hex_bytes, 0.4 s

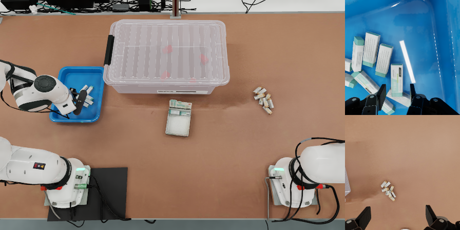R 617 511 600, 0 100 -4, 99 0 -13, 89. L -540 1010 431, -17 97 16, -25 12 -96, 42. Camera 1040, -1 94 35, 100 1 0

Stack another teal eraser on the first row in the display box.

8008008008008008000077FF8007F9800800800867
